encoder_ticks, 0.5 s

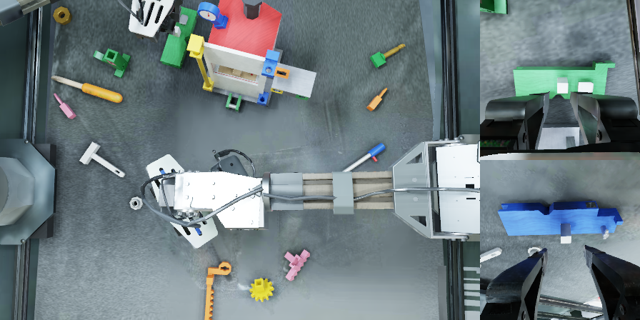R joints 1 42 -29 8 62 147, -33 123 71, -13 25 -96, -86 -51 -2, 39. L joints 44 27 -4 1 67 -120, 318 133 67, 0 1 -100, 96 -29 -1, 21. Camera 2 -2 719, 8 1 -100, -1 -100 -1
2062,2522,1723,2141,2757,3721,39,2545,2352,2007,2060,2809,685,21

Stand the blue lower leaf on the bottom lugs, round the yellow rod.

2066,2548,1720,2141,2739,3718,38,2546,2346,2004,2059,2807,687,22
